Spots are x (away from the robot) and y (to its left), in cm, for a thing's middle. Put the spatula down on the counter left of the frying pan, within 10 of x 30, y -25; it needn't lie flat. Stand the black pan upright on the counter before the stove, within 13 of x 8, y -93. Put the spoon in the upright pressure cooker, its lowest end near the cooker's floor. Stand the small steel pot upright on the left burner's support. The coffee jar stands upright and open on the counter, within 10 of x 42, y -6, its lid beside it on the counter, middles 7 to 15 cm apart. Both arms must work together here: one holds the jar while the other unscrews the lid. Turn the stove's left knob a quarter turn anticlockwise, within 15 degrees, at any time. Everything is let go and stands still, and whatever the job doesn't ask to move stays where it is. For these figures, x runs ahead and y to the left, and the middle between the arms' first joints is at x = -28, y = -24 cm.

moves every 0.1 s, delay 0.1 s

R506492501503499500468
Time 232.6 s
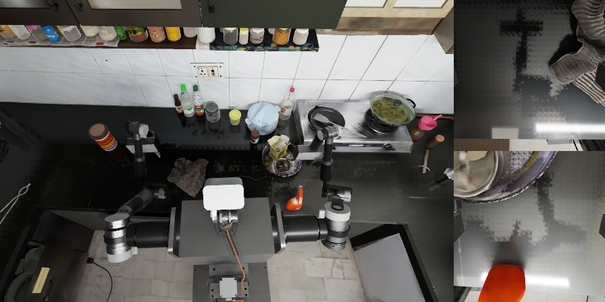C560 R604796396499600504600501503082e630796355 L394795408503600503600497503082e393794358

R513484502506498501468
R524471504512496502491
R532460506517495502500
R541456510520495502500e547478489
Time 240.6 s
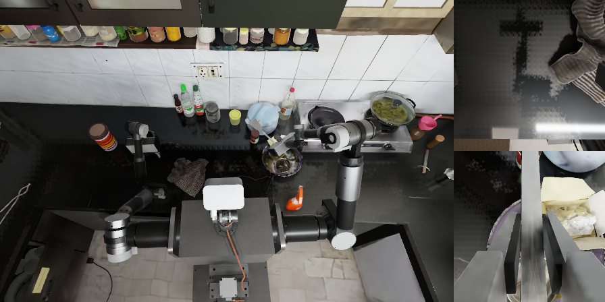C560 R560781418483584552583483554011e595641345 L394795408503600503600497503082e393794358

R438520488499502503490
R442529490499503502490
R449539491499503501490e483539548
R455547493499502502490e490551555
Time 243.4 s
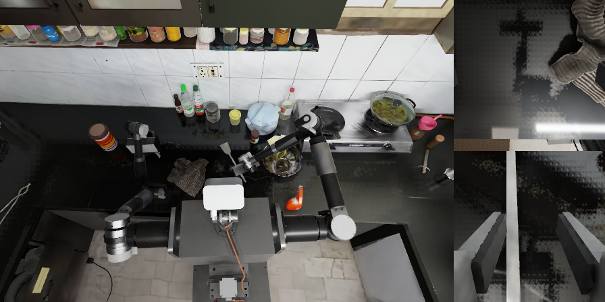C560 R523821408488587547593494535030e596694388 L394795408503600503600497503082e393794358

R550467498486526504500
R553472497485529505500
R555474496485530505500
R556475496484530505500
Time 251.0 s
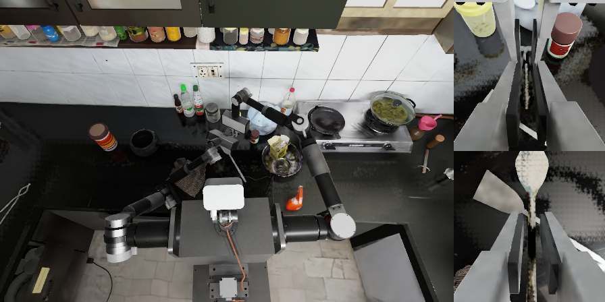C560 R511797445500600501587501450009e579706389 L507787438537567564586500449006e417793360

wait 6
R500500500500500500521
R500500500500500500521
R500500500500500500506
hold
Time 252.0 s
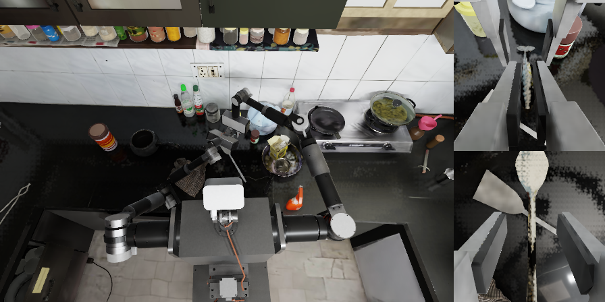C560 R511797445500600501587501450030e579706389 L507787438537567564586500449006e417793360

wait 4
R503493504
R506485509
R510481512503501497540
R514479513507501494540
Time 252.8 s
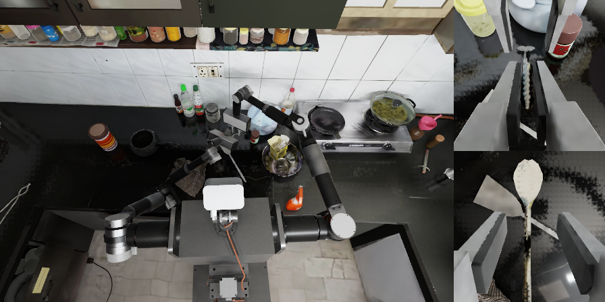C560 R514793448501600502586500449056e580704389 L507787438537567564586500449006e416793360

R514488507513502491525 L491500503500499500496
R515498501517503487512 L481499505499498501496
R518500498519503484500 L465498509498497501496
R519500497522503482500 L453496513498496501496
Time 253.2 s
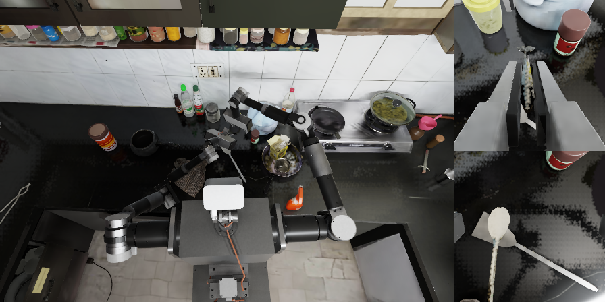C560 R521790449520595526583498445081e577695386 L499787439536569563587499451006e412793360

R518500496522503481500e477488491 L444496516498495501496
R517500496522503481500e473500493 L440495517498495501496
R514508496521503483500 L437496516497494501496
R514514496521503483500 L437496515497494501496
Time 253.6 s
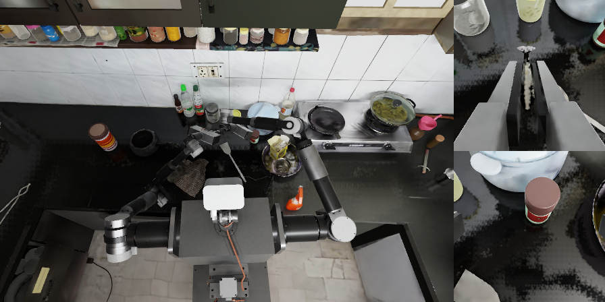C560 R529791449545571554579497438081e567697383 L474785445530572563591499458006e399793360

R510532496520503483500 L438496514497495501496
R505548497519503483500e493609518 L437497513497494501496
R500560493514503488500e498617509 L436497511498494501496
R499562492510503491500 L436498509498495501496
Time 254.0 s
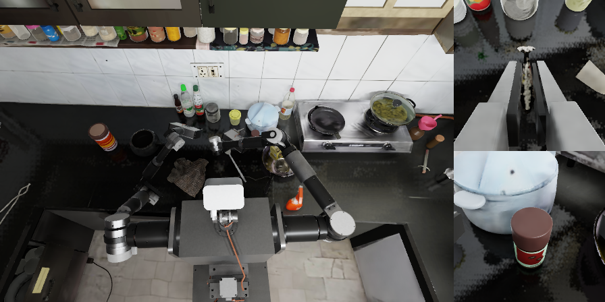C560 R533807450561538569575500434081e559724383 L446784449524575562594499466006e385791359

R500545495506502494500 L435498508497494501496
R500533494503502497500 L435498506497494502496
R500515498502501498500e501532491 L436499505497494502496e476498492
R500508496 L436500504497494501496e478499490
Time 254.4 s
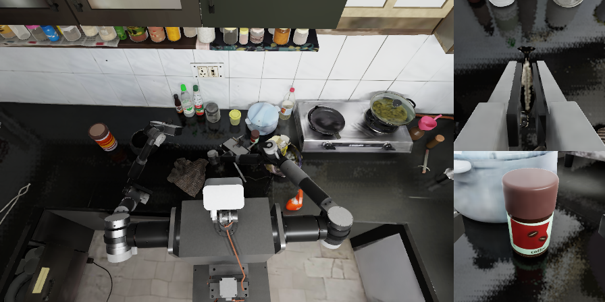C560 R533820448565528571574500432081e558750380 L418783451516579560596500474006e372790356

L436500502497494500496
L435501500497494501496
Re506510499 L435501499497494502496
Re507513498 L435502498497494502496
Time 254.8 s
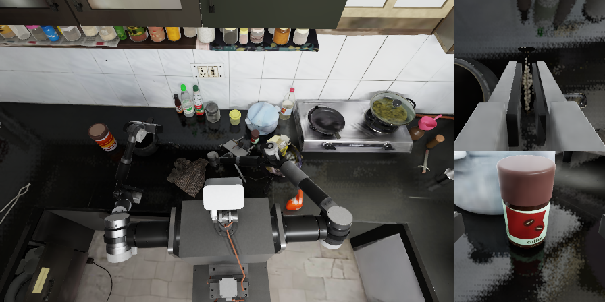C560 R533819449565527571574500432081e558753379 L391783450511581557598500482006e361788351

R501503499 L440502498498495501496e481497489
L444502497498495501496e485497491
L460502497498496500496
L473501499498497500496
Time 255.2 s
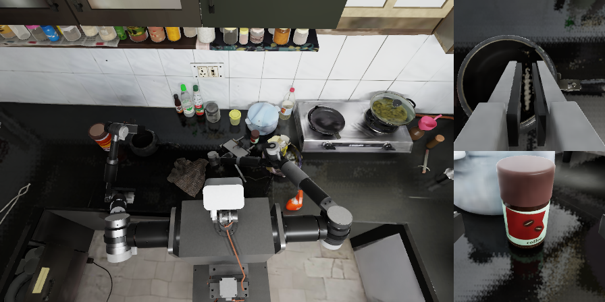C560 R533820449565528570573500432081e560756379 L368784448506583555599500489006e354786347

Re505511498 L487500500
Re505510498 L497500500
R501502499
hold
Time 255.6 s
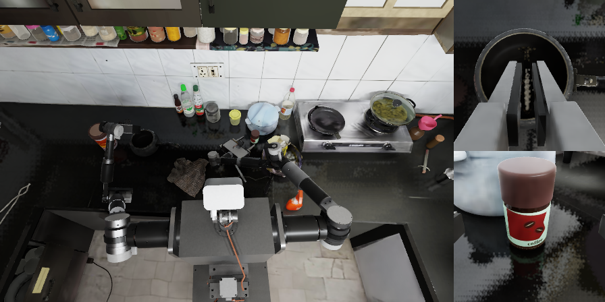C560 R533820448565529570573499432081e561757379 L365785448505584554599500490006e352785346

hold
hold
hold
hold
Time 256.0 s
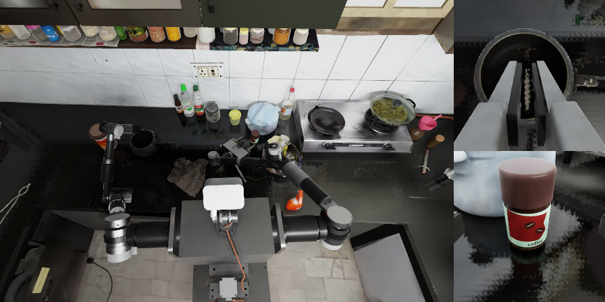C560 R533820449565528570573500432081e561758379 L365785448505584554599500490006e352785346

hold
hold
R504505504 L499509499
R507509509 L498518498
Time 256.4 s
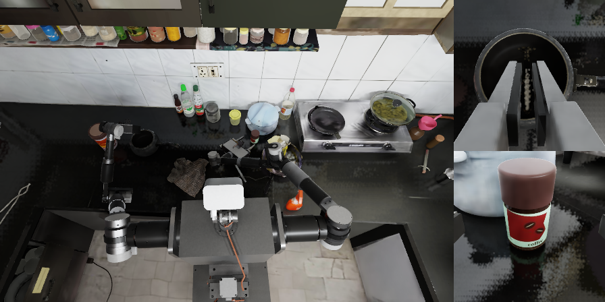C560 R533821449565528570573500432081e561759379 L365786448506584554599500490006e352787344

R514515516 L497533495
R519520522501500499500 L496545494500501500496
R520517521e507515496 L496548494
R519512518e510513498 L496546494
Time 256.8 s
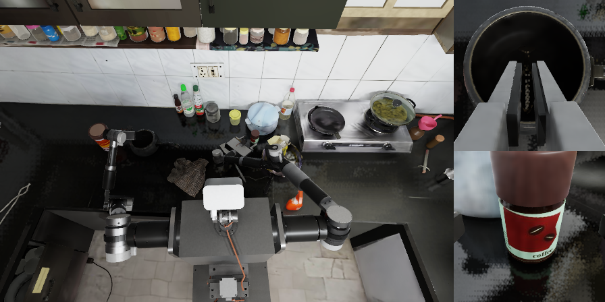C560 R540827458565526571574500432081e563762378 L363802446506584555599500489006e353794337

R517509513 L498533496e510517484
R513505511 L500523497e510512491
R507503506500500500460 L501511499
R502501501500500500460 L500503499
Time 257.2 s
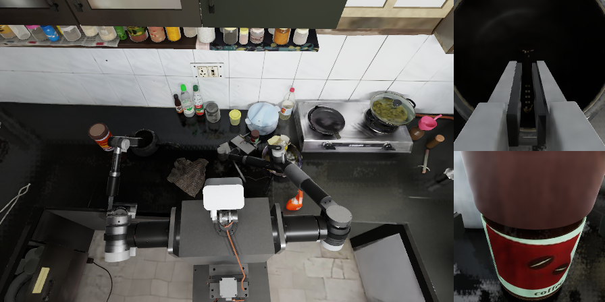C560 R545830463566527570573500432055e565764378 L363813445506584554599500489006e356799331

R500500500500500500460
R500500500500500500460
R500500500500500500460
R500500500500500500460
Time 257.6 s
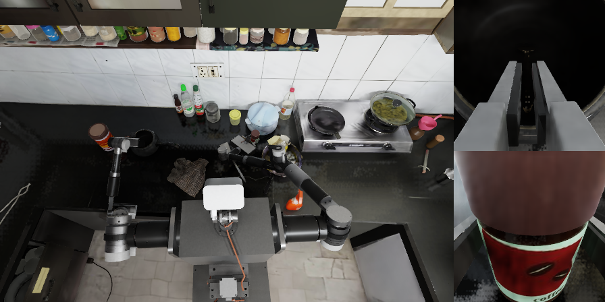C560 R545830463566527570573500432051e566764378 L363813445506584554599500489006e356799331

hold
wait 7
R498490499 L500500500500500500526
R497480498 L500500500500500500526
R484474500501493501490 L500500500500500500507
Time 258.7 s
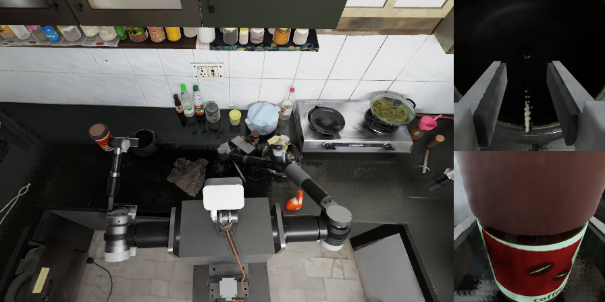C560 R544827462565528570573499432051e568762380 L363813445506584554599500489031e356799331

R472471501501486500490
R462482503500479500490 L499492498
R454494504500474500490e520497506 L499483497
R450497504501472499490e519499505 L501469495
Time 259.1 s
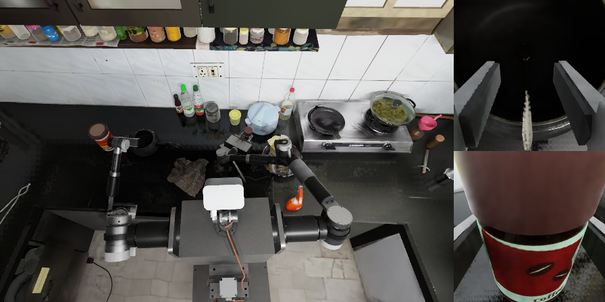C560 R527819463540527587591500458051e575757384 L363810444506584554599500489031e355798333

R447499504500471500490 L502459493500501501500
R447499504500470500490 L515462499499507503540
R448498504501471500490 L528469503497512504540e506482530
R448498504501471499490 L540480508496516505518e513482534
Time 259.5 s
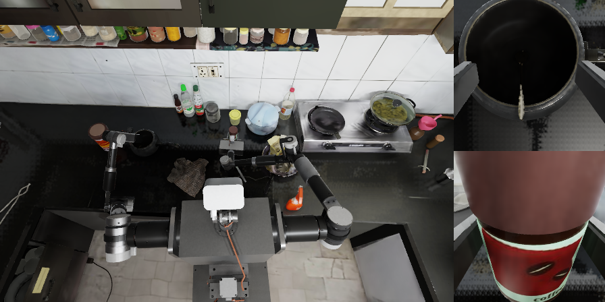C560 R503819463497527596600501503051e582753387 L368794443508586550598503480071e354791342

R447498504500470499490 L550489514495519506500
R448497504500470499490e515492504 L555492515494522507500
R448497505501471500490e512496502 L557492515494523508500
R450498504500472500490 L558494514494523508500
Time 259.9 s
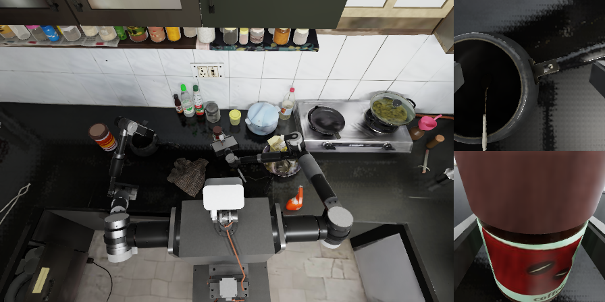C560 R477818463453527584587500549051e586749389 L391791449513591538585509449075e361781357

R451498504501472499490 L559497513493523508500
R461500505501478500490 L559500513493523508500
R469505504500483500490 L559502512494524508500
R482517502500490500490e496535489 L559505510493524508500
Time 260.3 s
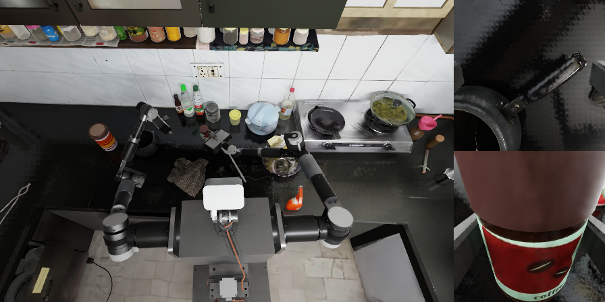C560 R458818464426527561563499577051e585752388 L416792455513597523560511420075e375768372

R494530501500497500490e497545484 L559508508493523508500
R499530500 L559510507494523508500e554473521
R501522500 L558512507493523508500e560470518
R500511499 L556512506493521507500
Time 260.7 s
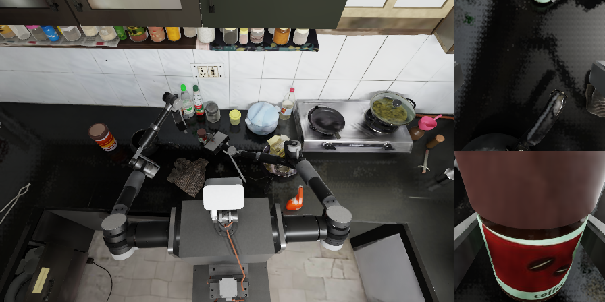C560 R457829464424527559561499579051e584765383 L441797460507599507526505404075e395756382

R500504500 L550511505494519507500
L535506503496514505500
L524504502498509503500
L511502502499504502500
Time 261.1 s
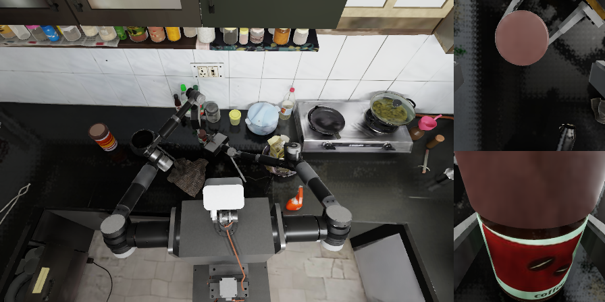C560 R457830464424527559561499579051e583767382 L457801462501600500504500400075e413744386

L503499500
hold
hold
hold
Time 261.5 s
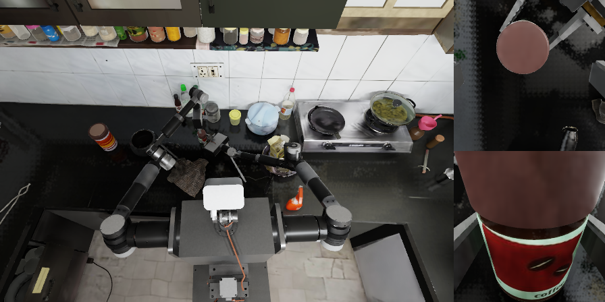C560 R457830464424527559561499579051e583767382 L459801462500600499503499400075e416742386

L499512501500500500496
L500524501
L500536501
L501544502
L500535500
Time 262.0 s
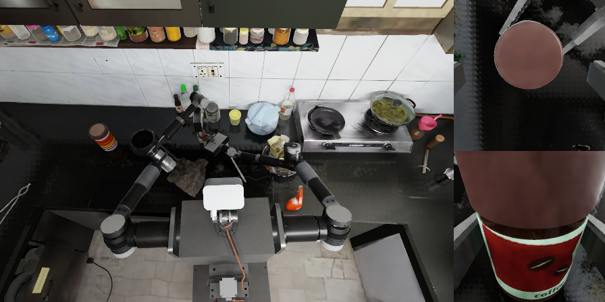C560 R457830464424527559561499579051e583767382 L459815464500600500503500400072e417745385

L500524499
L500513499500500500460
L500503499500500500460
L500500500500500500460
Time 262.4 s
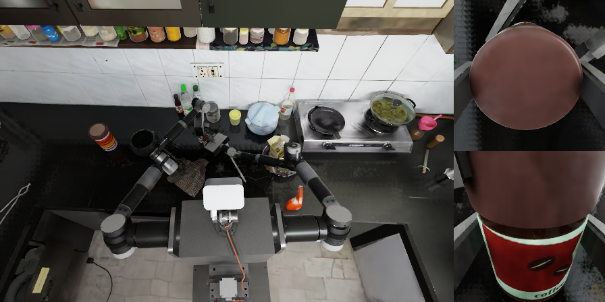C560 R457830464424527559562500579051e583767382 L459821463500600500503500400053e419748384

L500500500500500500460
L500500500500500500460
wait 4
L501500500500493500490
L500500500500486500490
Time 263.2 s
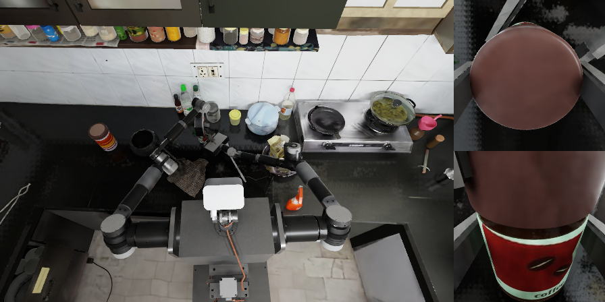C560 R457830464424527559562500579051e583767382 L459821463500600500507500400053e419748384

L500500500500474500490
L500500500500464500490
L500500500500459500490
L500499500500456500490
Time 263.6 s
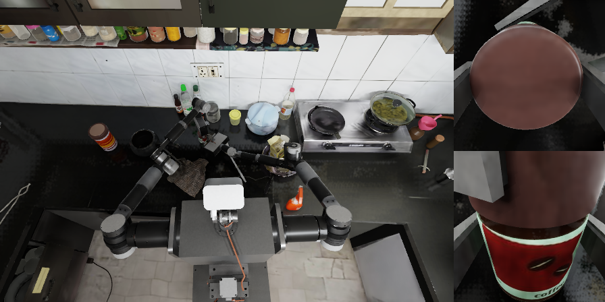C560 R457830464424527559562500579051e583767382 L458821464500600500556500417053e420749384

L501499500500456500490
L501499500500456500490
L500499500500456500490
L501499500500456500490
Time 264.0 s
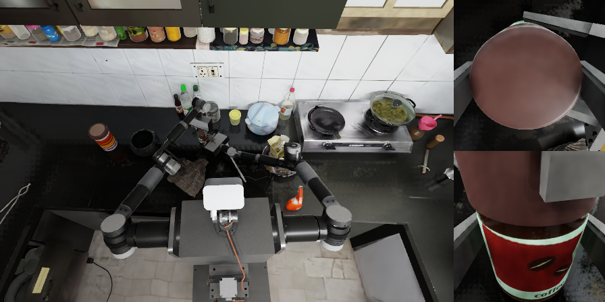C560 R457830464424527559562500579051e583767382 L458820464499600500597501474053e421749383

L501498500500456500490
L500497499500456500490e498502500
L500496500501456500490e497502500
L500496500501455500490
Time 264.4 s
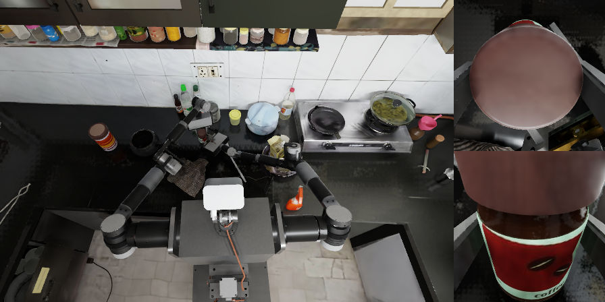C560 R457830464424527559562500579051e583767382 L458819464499600500590501544053e422750383

L500497500500459499490
L501498500500463499490
L501498500500474500490
L500499499500484500490
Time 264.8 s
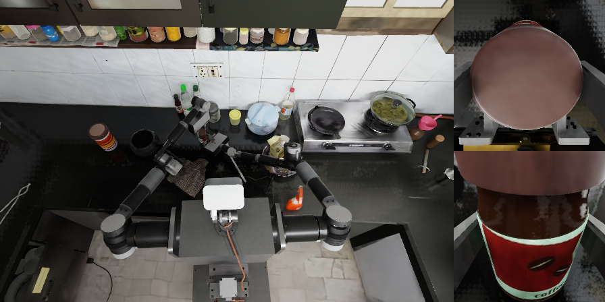C560 R457830464424527559562500579051e583767382 L458818464499600500554500584053e422751383

L500499500500491500490
Le498496502
hold
hold
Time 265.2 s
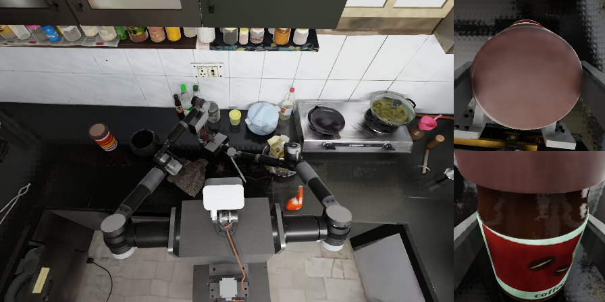C560 R457830464424527559562500579051e583767382 L458818463500600500547500588053e422750383

hold
hold
L500491499
L500480500
L491477501
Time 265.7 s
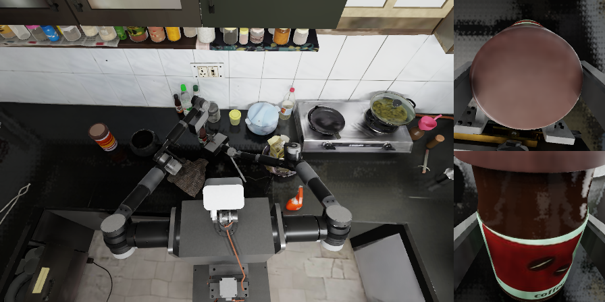C560 R457830464424527559561500579051e583767382 L458815463499600500547501588053e420750383

L481478501
R500500500500500500524 L467488501
R500500500500500500524 L457496501
R500500500500500500513 L457510501e464517499
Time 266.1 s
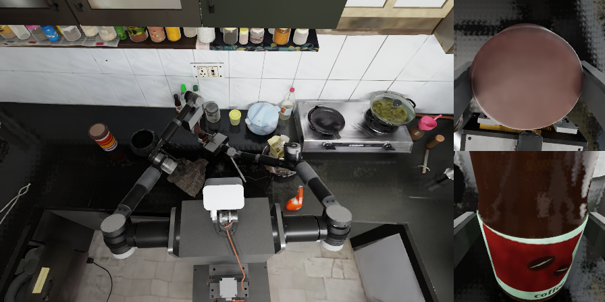C560 R457830464424527559561500579074e583767382 L446808463499600500547500588053e412753383

L461521501e468518497
R505492495 L476536499
R511485491 L492547499
R522475486499501499465 L498549498
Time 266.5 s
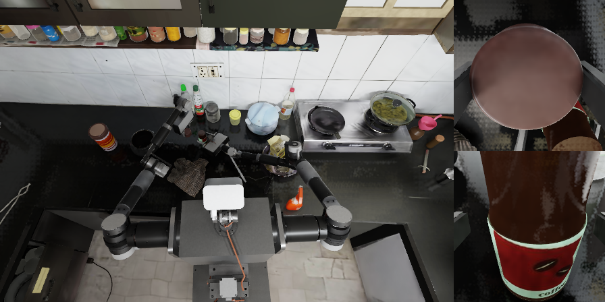C560 R459827462424526559562500579074e588760385 L435822463500600501547499588053e404760381

R531466480499502499465 L499548498
R541463481496507497491e537443516 L500535498
R549464484492513495500e532436512 L500521498
R551462485491515495500 L500509499500501500514
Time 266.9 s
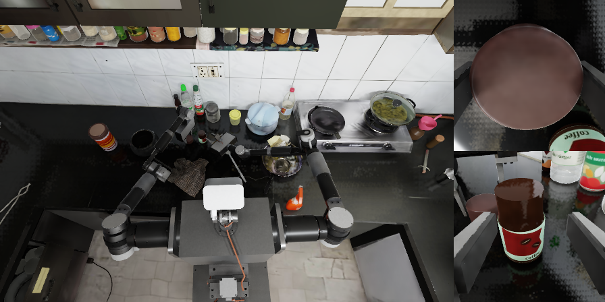C560 R476812454433534566571504570041e600739391 L435837463500600500546500589053e404765379

R552463486490517495500 L500503499500501500513
R552464486490517494500 L500501500500500500506
R552463487490516494500
R553464488490516495500 L500490500
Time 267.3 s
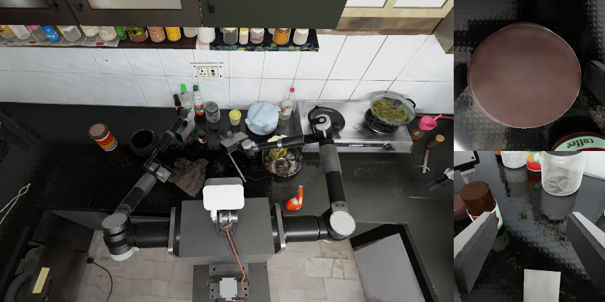C560 R500798448456552573587506548041e609713391 L435838463500600500547500588067e404765379

R553465488491516496500e526462488 L500481500
R555468489490515497500e533470485 L500465501
R557471491490514498500 L499452500
R558474492490512499500 L495445494
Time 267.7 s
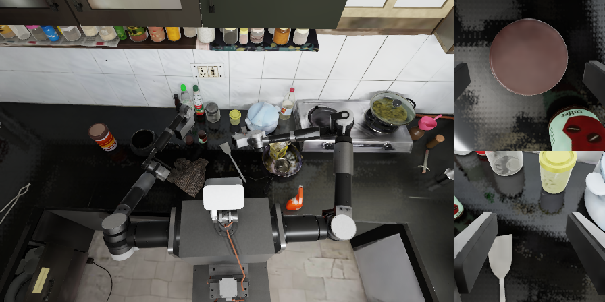C560 R525786443477566572597506525041e622697385 L435824462499600500548501588067e402763380

R560476494490511501500 L489443488
R562480496491510502500 L482452481
R562482496492509503500 L479460476
R564486498492508505500 L483474481
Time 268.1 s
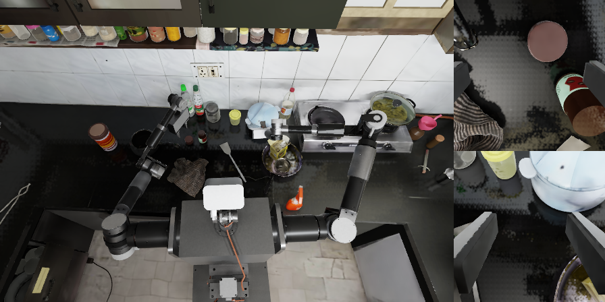C560 R550777441486576564599511510041e643689374 L428802453499600500548500588067e396762380

R565489499492507506500 L488484488
R566491500492506507500 L495492494
R566492501492505508500 L499498499
R567494501492506508500
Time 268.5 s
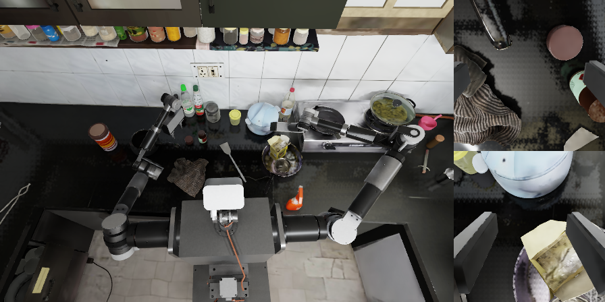C560 R578773441482582554598520501041e665692357 L425798450499600500548500588067e392764379

R566494501493506508500
R566494501493505508500
R565494500492505508500
R565495501492505508500
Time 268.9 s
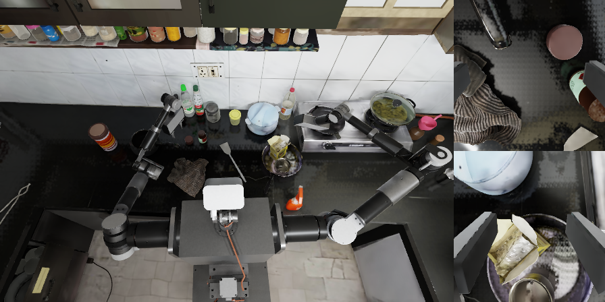C560 R606770443476586545595531492041e680699342 L425798450499600500548500588067e392764379

R565497502493505508500
R564500503493505508500
R564502504492505508500e505506490 Le505502500
R564506506492505508500e501504499 Le505502499
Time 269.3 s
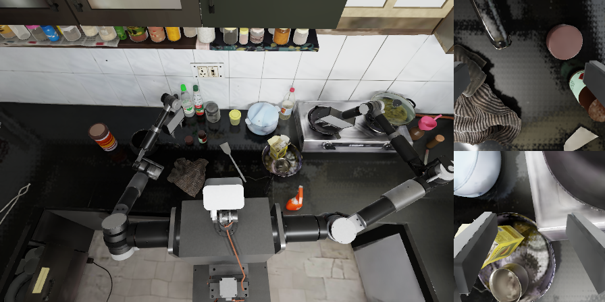C560 R633770445468588536590540482041e685705335 L425798450499600500547500588067e392764379

R564508507492505508500
R562511508492505508500
R561513510492505508500
R556515510493505507500
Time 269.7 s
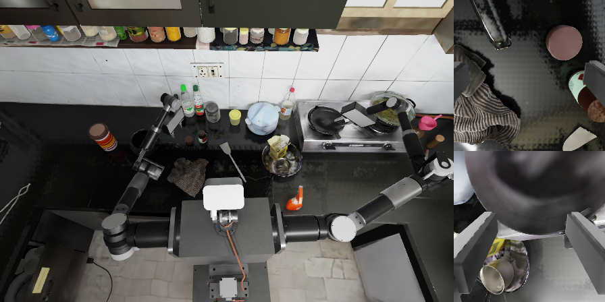C560 R661774449460588527583547470041e683709341 L425798450500600500547500588067e393764379

R551516510493504506500
R537512508495503504500
R523509507497502503500
R511504503
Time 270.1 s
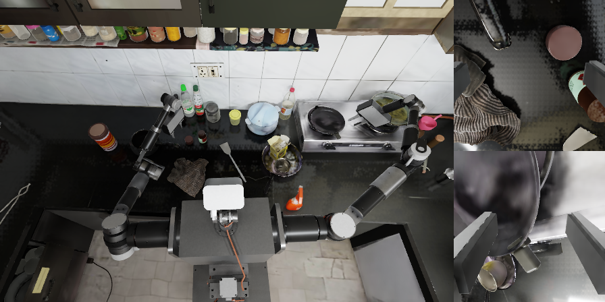C560 R678779452455587522578550463041e676713354 L425798450500600500547500588067e393764379

R501502503
hold
hold
hold
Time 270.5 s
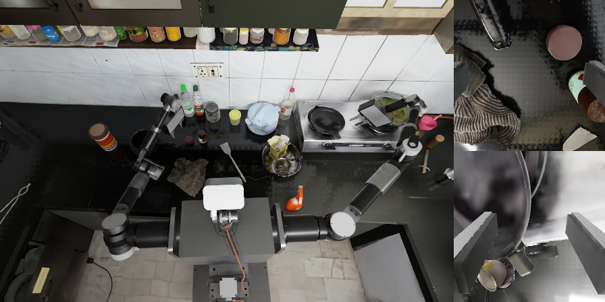C560 R679779453455587522578550463041e673714358 L425798450499600500547500588067e393764379

hold
R495508503500500500484
R491515506500500500484
R487523507
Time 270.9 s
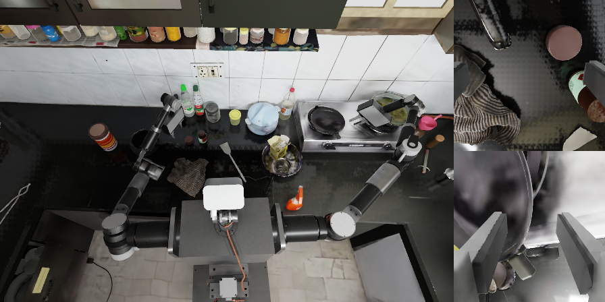C560 R677782454455586522578550463026e673716358 L425798450499600500547500588067e393764379

R485529509
R488524506
R491518504
R496509502500500500474
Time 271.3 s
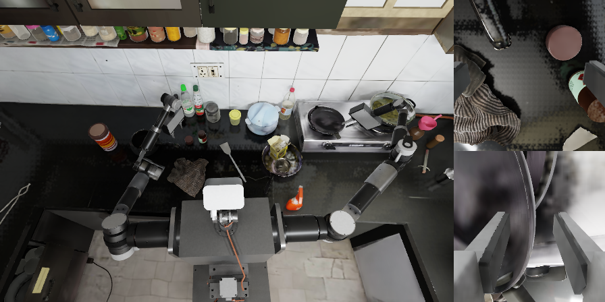C560 R672792457455586522578550463025e672719359 L425798450499600500547500588067e393764379

R499502500500500500474
hold
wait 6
R500490499
R500479498
